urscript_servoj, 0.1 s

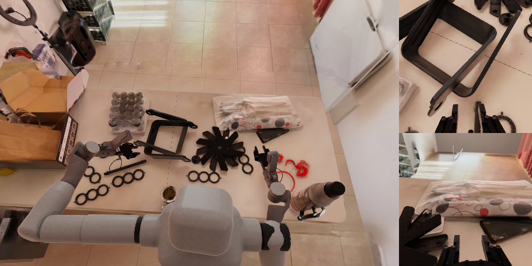R joints -29 13 17 -122 11 20 18, 430 -295 120, 94 17 -30, 17 -99 -1, 35. L joints -24 94 44 -100 -49 9 -51, 384 351 131, 31 -56 -77, -89 -46 -1, 31. Camera -19 -2 1242, 42 2 -91, 5 -100 0
servoj([-0.5077, 0.2281, 0.2950, -2.1248, 0.1966, 0.3515, 0.3094]) # right
rq_move(128) # right
servoj([-0.4153, 1.6482, 0.7740, -1.7489, -0.8593, 0.1653, -0.8847]) # left
rq_move(141) # left

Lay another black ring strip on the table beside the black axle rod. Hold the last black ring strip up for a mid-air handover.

servoj([-0.7032, 0.2200, 0.2874, -2.2018, 0.1807, 0.2723, 0.3669]) # right
rq_move(125) # right
servoj([-0.4235, 1.6618, 0.7727, -1.9305, -0.8916, 0.2243, -0.8110]) # left
rq_move(138) # left
